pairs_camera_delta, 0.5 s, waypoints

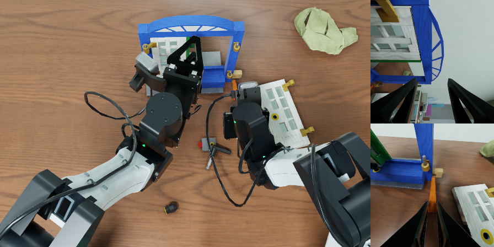R 129 -46 936, -10 -58 81, 99 -11 4, 14. L 18 -141 745, 30 -90 32, 1 -33 -94, 56. Camera 901, 0 -34 -94

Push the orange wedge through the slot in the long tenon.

R: position x=+1 y=-9 z=+5 rotation rx=-0.3 ry=+0.6 rz=+0.0 grip=-14 | L: position x=+0 y=-1 z=-1 rotation rx=+0.2 ry=-0.1 rz=+0.1 grip=+1
